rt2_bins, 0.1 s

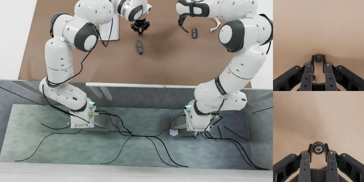R 608 -291 54, 1 -4 -100, 88 -48 3, 29. L 539 8 23, -2 -4 -100, 16 -99 4, 20. Camera -230 24 1069, 29 0 -96, 3 -100 1

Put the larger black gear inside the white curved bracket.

0 129 121 128 128 128 130 255 128 128 128 128 128 128 255
